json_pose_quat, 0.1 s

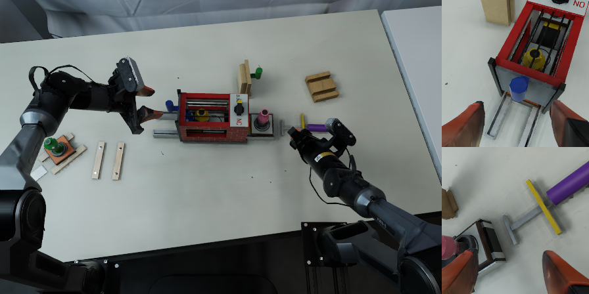R 263 -273 95, 70 3 -71, -52 -66 -54, 48. L 376 96 176, 17 -69 -71, -97 -24 0, 53. Camera 6 -2 869, 32 -7 -94, -14 -99 2
{"right": {"position": [0.263, -0.273, 0.095], "rotation": [0.167, -0.846, 0.375, -0.340], "gripper": 0.048}, "left": {"position": [0.376, 0.096, 0.176], "rotation": [0.234, 0.726, -0.571, 0.302], "gripper": 0.053}}

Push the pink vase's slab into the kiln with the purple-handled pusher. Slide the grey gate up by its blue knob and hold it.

{"right": {"position": [0.265, -0.288, 0.097], "rotation": [0.170, -0.824, 0.461, -0.283]}, "left": {"rotation": [0.235, 0.727, -0.571, 0.302], "gripper": 0.052}}
